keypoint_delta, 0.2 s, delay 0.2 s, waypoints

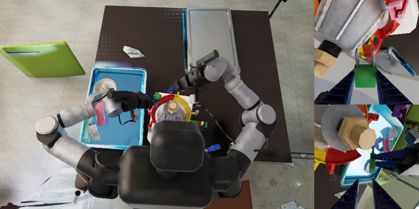R 60 1004 451, -60 80 -9, -72 -58 -39, 25. L -15 1063 433, 68 68 28, -65 38 66, 38. Camera 1341, -1 94 35, 100 1 0

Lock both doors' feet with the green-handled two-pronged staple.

R498504503496499496490490499 L503501505529479476480507526
